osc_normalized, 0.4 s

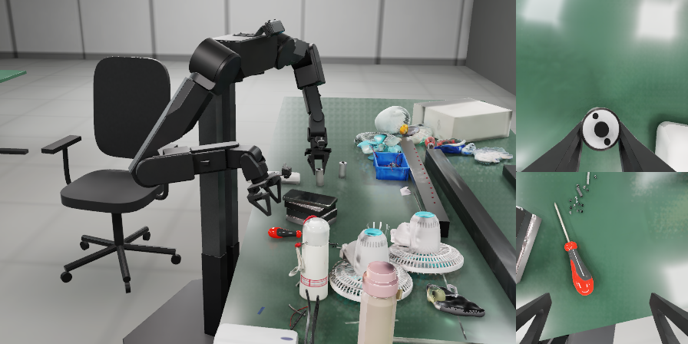R 291 -163 128, 43 7 -90, 13 -99 -2, 98. L 236 384 53, 28 -50 -82, -87 -49 0, 34. Base. Camera 978 -1623 828, -42 84 -34, 89 45 0

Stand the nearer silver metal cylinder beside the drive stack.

[-0.027, -0.204, 0.021, -0.001, -0.027, 0.026, -1.00, 0.008, -0.002, -0.002, -0.001, -0.004, 0.002, 0.57, 0.000, 0.000, 0.000]
